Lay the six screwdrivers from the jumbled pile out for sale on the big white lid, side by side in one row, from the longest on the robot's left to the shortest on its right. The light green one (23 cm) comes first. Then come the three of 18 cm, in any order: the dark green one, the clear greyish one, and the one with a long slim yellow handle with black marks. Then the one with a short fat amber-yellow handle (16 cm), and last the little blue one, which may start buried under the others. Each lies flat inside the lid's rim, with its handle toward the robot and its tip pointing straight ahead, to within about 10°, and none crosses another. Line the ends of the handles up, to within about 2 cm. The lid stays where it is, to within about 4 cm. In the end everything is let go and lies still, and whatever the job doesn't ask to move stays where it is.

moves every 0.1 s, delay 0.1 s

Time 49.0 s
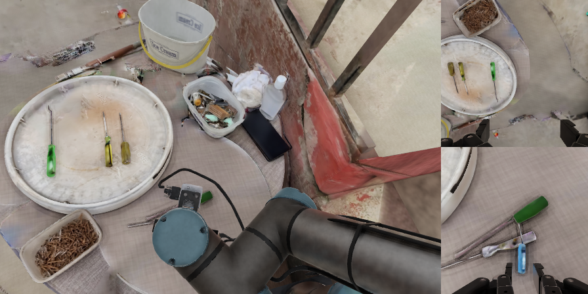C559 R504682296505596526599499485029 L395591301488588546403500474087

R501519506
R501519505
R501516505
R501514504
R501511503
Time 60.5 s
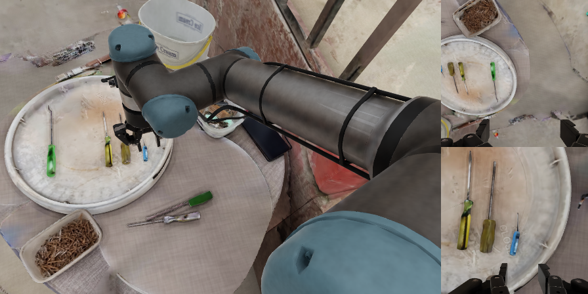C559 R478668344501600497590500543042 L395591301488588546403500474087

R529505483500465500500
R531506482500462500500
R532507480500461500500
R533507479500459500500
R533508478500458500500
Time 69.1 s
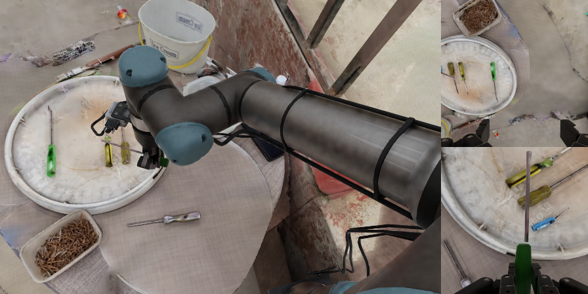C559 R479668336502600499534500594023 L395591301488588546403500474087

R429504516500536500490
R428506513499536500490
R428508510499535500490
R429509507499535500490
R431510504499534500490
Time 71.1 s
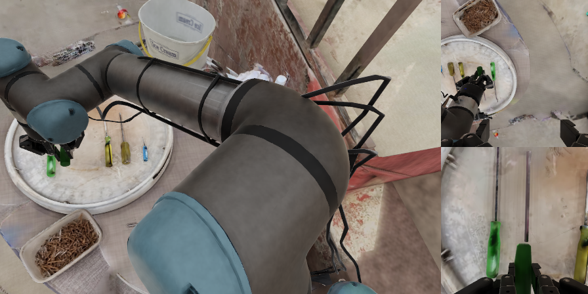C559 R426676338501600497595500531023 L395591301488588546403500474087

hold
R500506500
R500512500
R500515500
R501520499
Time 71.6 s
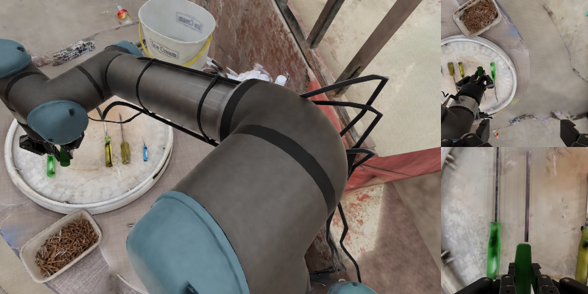C559 R425677338501600497595500530023 L395591301488588546403500474087

R501522499
R501518499
R501516499
R501514499
R501512499
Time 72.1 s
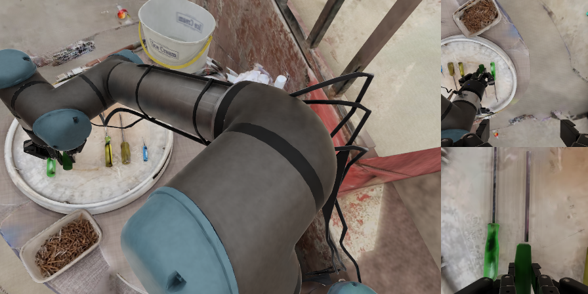C559 R425683338501600497595500530023 L395591301488588546403500474087

R501510499
R501508499499500499514
R502505499499500499510
R502503499499500499510
R501502499499500500510
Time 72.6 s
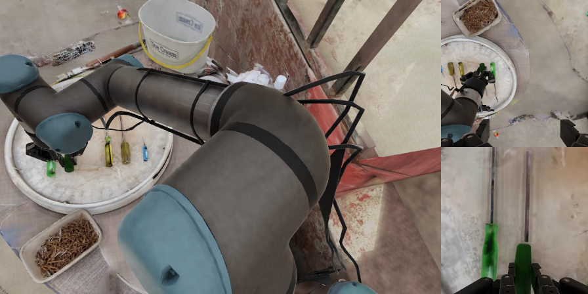C559 R426685338501600497595500530026 L395591301488588546403500474087

R501500500500500500506
hold
hold
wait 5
R499490500
R499481500
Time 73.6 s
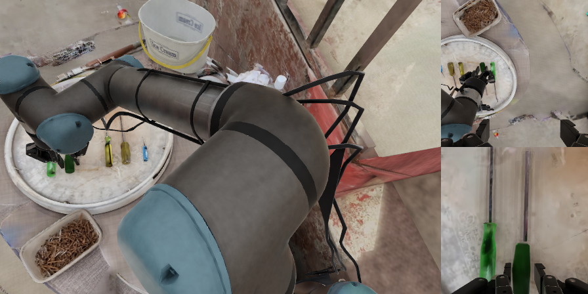C559 R426685338501600497595500530032 L395591301488588546403500474087

R499471500
R499463500
R499454500500500500509
R499448500500500500509
R499458500500500500509
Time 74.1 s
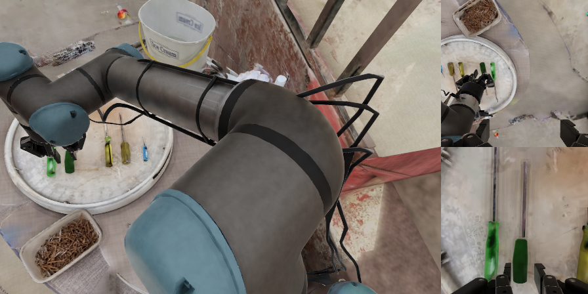C559 R426675338501600497595500530032 L395591301488588546403500474087

R499470500500500500509
R499482500
R499491500
R499496500
hold
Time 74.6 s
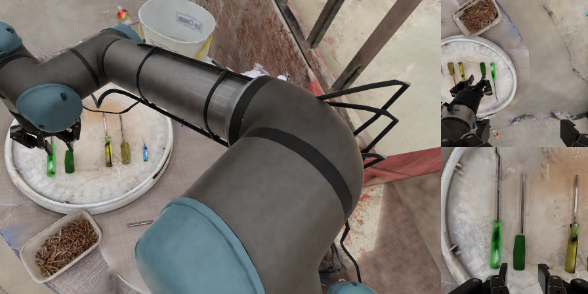C559 R426667338501600497595500530042 L395591301488588546403500474087

hold
R500503499
R500503499
R500503500
R500503500
R501503500
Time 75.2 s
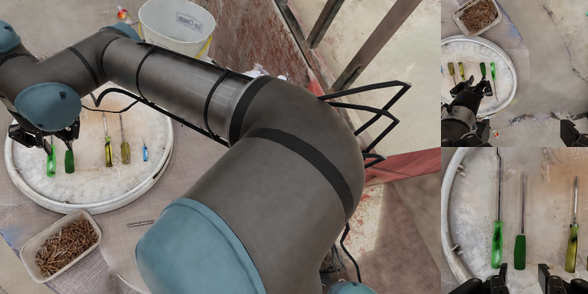C559 R425667338501600497595500530042 L395591301488588546403500474087

R501502499
R501502499
hold
hold
hold
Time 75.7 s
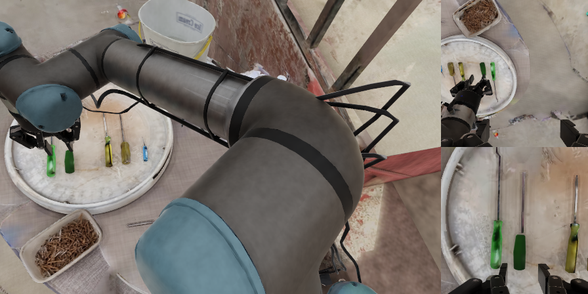C559 R426668338501600496595500530042 L395591301488588546403500474087

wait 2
R501499500
R505499500500497500500
R510498500500494500500
R518497499500490501500
R526495499500486501500
R533495497500482501500
R541495495501479501500
R547496493501475501500
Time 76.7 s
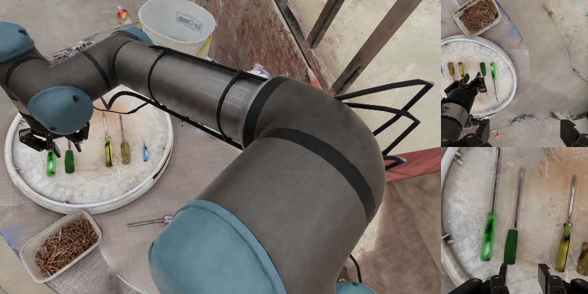C559 R433668337502600496590500543042 L395591301488588546403500474087

R554497491501472502500
R559498489501470502500
R563499485501467502500
R566501482501466501500
R569502478501464501500
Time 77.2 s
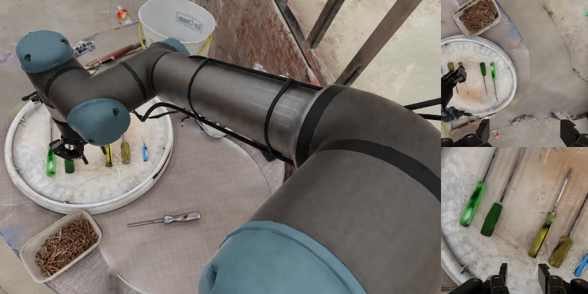C559 R450667334501600497573501568042 L395591301488588546403500474087

R571505475501463501500
R571507472501463501500
R571509470501463501500
R570511467501463501500
R568513466501463501500
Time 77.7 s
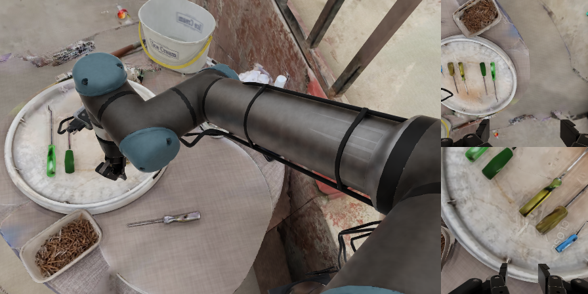C559 R471669326501600498542502591042 L395591301488588546403500474087

R565514465501464501500
R561515464501466501500
R556516465501468501500
R551516466501471500500
R546516468501473500500
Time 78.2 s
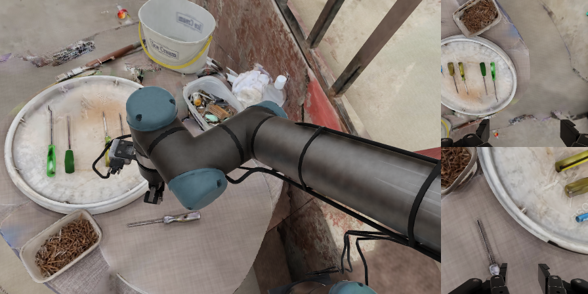C559 R490674315500600499508501600042 L395591301488588546403500474087

R540515471501476500500
R533513475501480500500
R526510480501484500500
R519507486501489500500
R512504492501493500500
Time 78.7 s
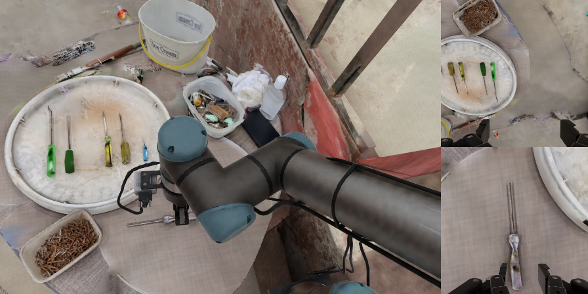C559 R500678308501600499486501599042 L395591301488588546403500474087

R507502496501496500500
R504501498
R502500500
hold
hold
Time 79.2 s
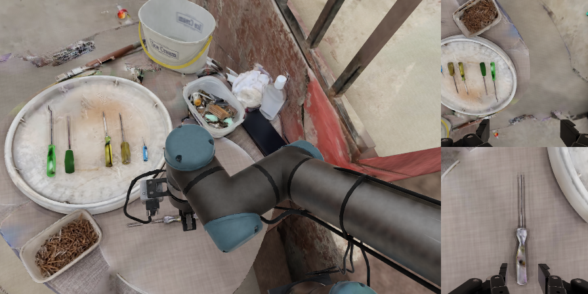C559 R502679306501600500482500598042 L395591301488588546403500474087

hold
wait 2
R499506500500500500493
R499512500500500500493
R499513500500500500493
R500517499
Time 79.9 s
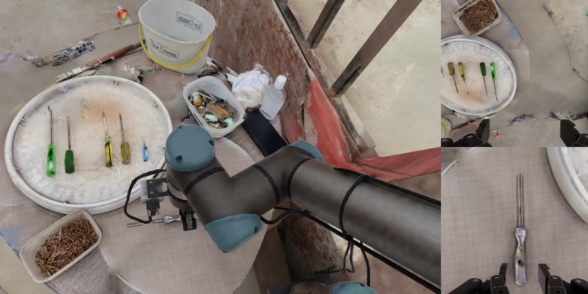C559 R502680307500600500482500598036 L395591301488588546403500474087

R500519499
R500520499
R500520499
R500520499
R500518499
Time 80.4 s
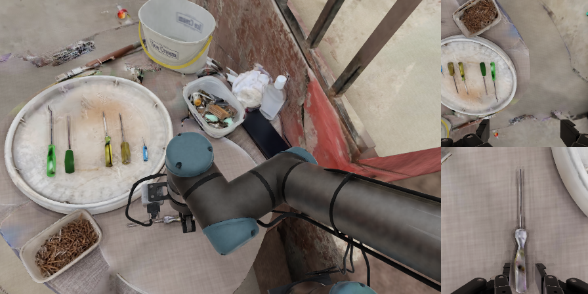C559 R502685307500600500482500598034 L395591301488588546403500474087

R500516499
R500512499
R500509499
R500506499499500500465
R500504499499500500465
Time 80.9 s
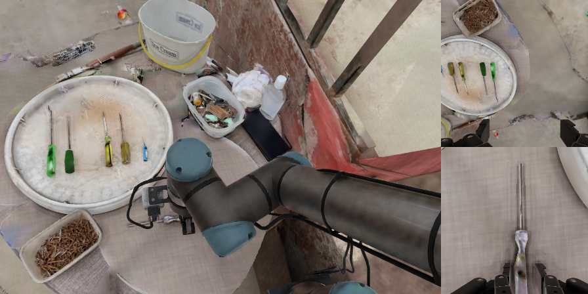C559 R502689307500600500482500598034 L395591301488588546403500474087

R500503499499500500465
R500502499
R500501499500500500478
R500501499500500500484
R500501499500500500484
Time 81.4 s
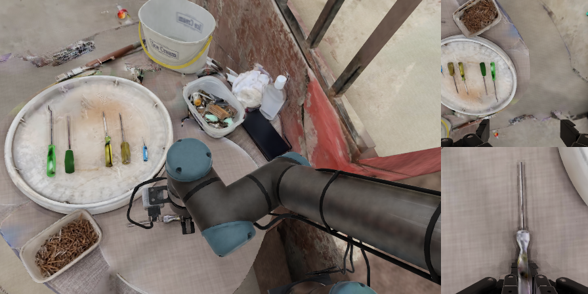C559 R502689307500600500482500598016 L395591301488588546403500474087

R500501499500500500484
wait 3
R501501498
R501496498
R501491498
R501478498
R500466499
R499457501500504500490
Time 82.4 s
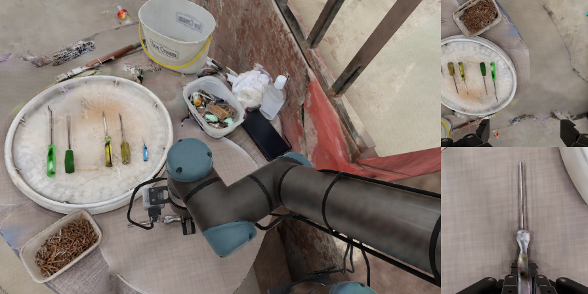C559 R502687306501600500482500598016 L395591301488588546403500474087

R499451501500508500490
R499449500500512500490
R499447500500514500490
R499459500500512500490
R500471500500508500490
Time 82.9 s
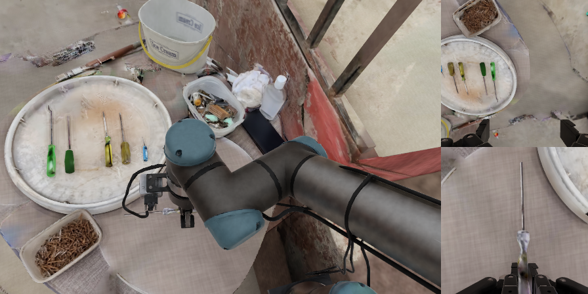C559 R502673307501600500492500600016 L395591301488588546403500474087

R500483500500505500490
R500491500
R499495500
R499497500
R499498500
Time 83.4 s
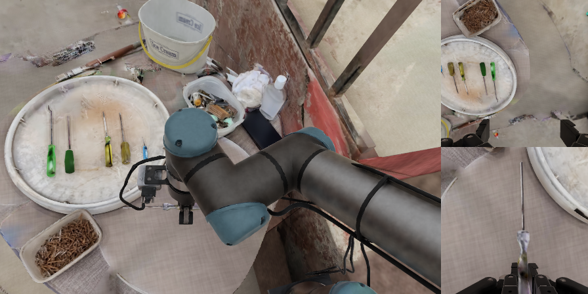C559 R502669307501600499496501600016 L395591301488588546403500474087

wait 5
R499500501
R496499504500503500490
R491498509500506500490
R484496515500511500490
R477494521500516500490
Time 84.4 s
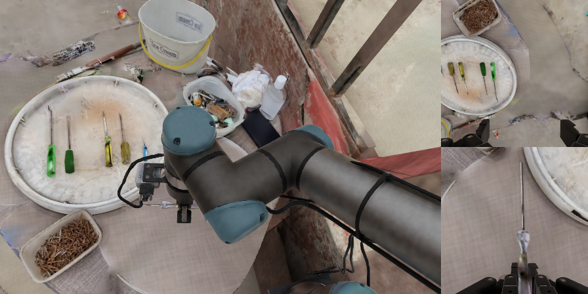C559 R501668308501600500500500600016 L395591301488588546403500474087

R470493526500521500490
R463493530500525500490
R457493534500529500490
R451494537500532500490
R446496540500535500490
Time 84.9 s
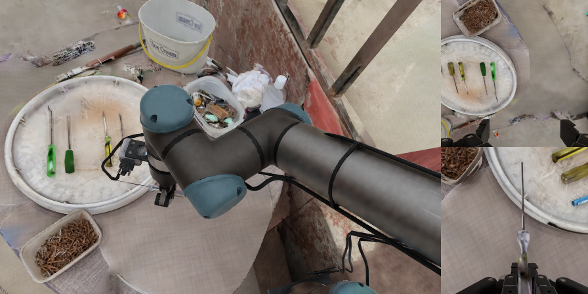C559 R490666316500600500524500597016 L395591301488588546403500474087

R442499541500537500490
R438502541500538500490
R435506541500539500490
R433509539500540500490
R433512537500540500490
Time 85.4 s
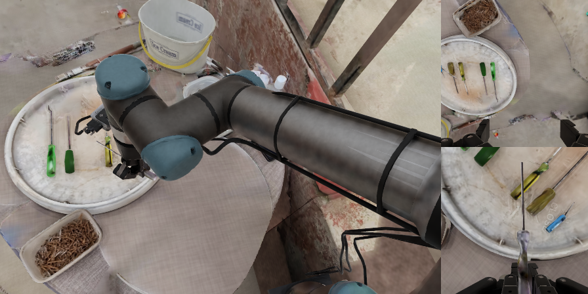C559 R472666328500600500559500581016 L395591301488588546403500474087

R433515534500539500490
R435518531499538500490
R437520528499536500490
R441521524499534500490
R446521520499531500490
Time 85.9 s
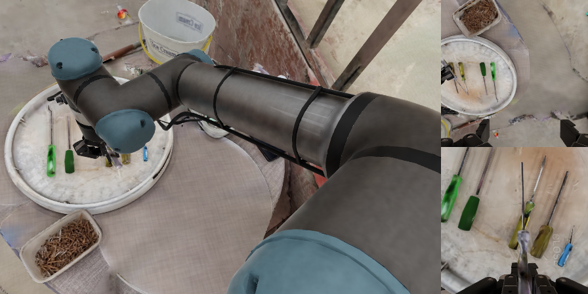C559 R452670338500600500586500551016 L395591301488588546403500474087

R453520517500527499490
R460518513500523499490
R468515510500518499490
R477512507500513499490
R486508505500509500490
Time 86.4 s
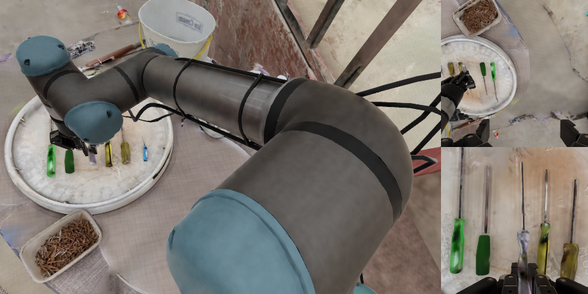C559 R439675342500600499596500529016 L395591301488588546403500474087

R492506503500505500490
R497504502
R498502501
hold
hold
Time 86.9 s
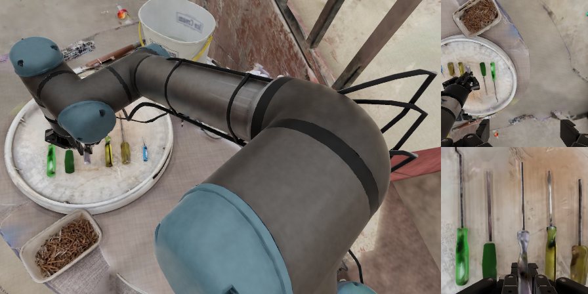C559 R437676343500600500597500524016 L395591301488588546403500474087

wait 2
R501507500
R501512500
R501516500
R502520499
R502523499
R501521499
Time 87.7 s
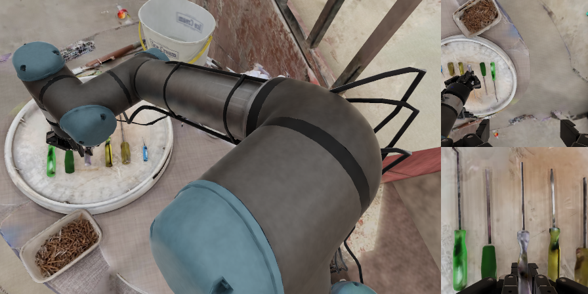C559 R437680343500600500597500524016 L395591301488588546403500474087

R501519499
R501515499
R501512499
R501508499499500499514
R501505499499500499510
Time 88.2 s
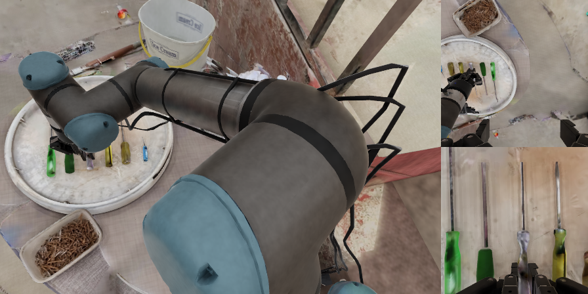C559 R437685343500600500597500524016 L395591301488588546403500474087

R502503499499500499510
R501502500500500500510
R501501500500500500505
hold
hold
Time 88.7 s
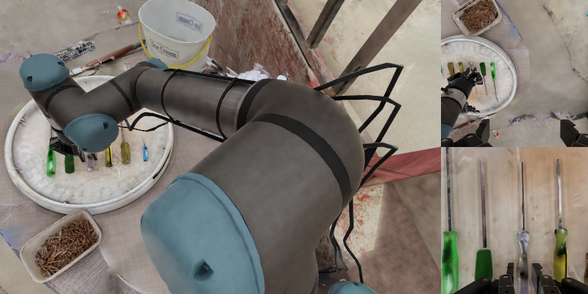C559 R437686343500600499597500524026 L395591301488588546403500474087

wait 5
R500490500
R500481500
R500470500
R499461501
R499445501500500500534
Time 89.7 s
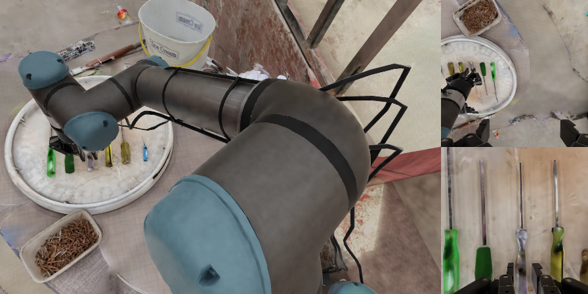C559 R437682343501600499597500524026 L395591301488588546403500474087

R499431501500500500534
R499419501500500500540
R499411500500500500540
R499430500500500500540
R500435500500500501534
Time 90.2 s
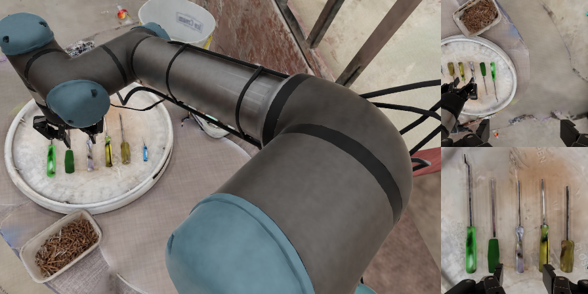C559 R437661343501600499597499524066 L395591301488588546403500474087

R500440500500500501522
R500455500501500501521
R500468500501500500510
R499481500
R499489500
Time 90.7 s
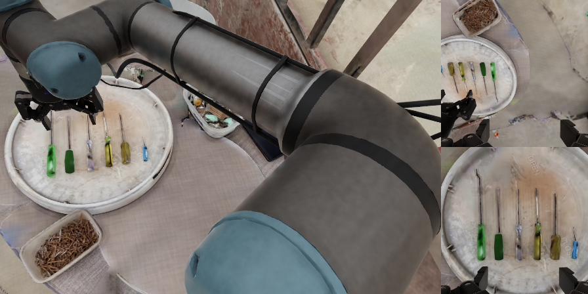C559 R437647343501600499597500524087 L395591301488588546403500474087

R499493500
R499495500
R499497500
hold
hold
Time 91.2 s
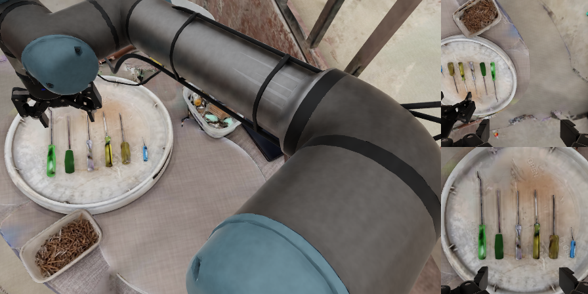C559 R437646343501600499597499524087 L395591301488588546403500474087

hold
hold
hold
hold
hold
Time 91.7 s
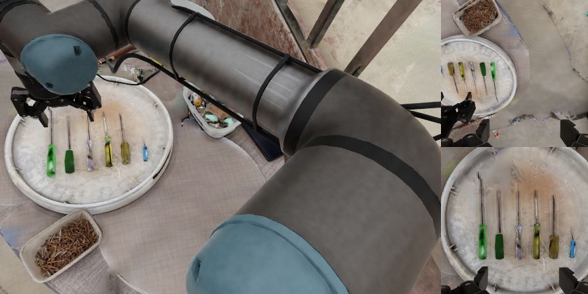C559 R437646343501600499597499524087 L395591301488588546403500474087

hold
hold
hold
hold
hold
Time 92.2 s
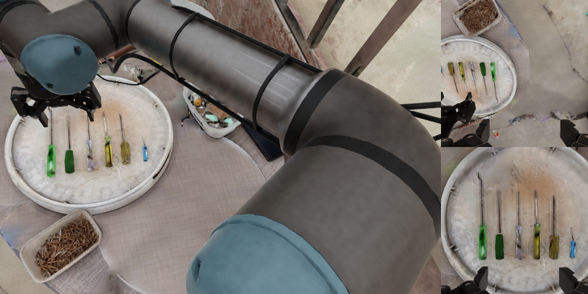C559 R437646343501600500597499524087 L395591301488588546403500474087

hold
hold
hold
hold
hold
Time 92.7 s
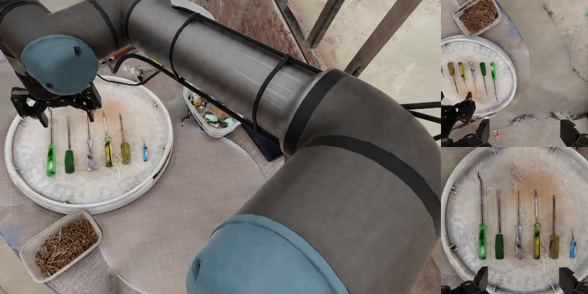C559 R437646343501600499597499524087 L395591301488588546403500474087

done
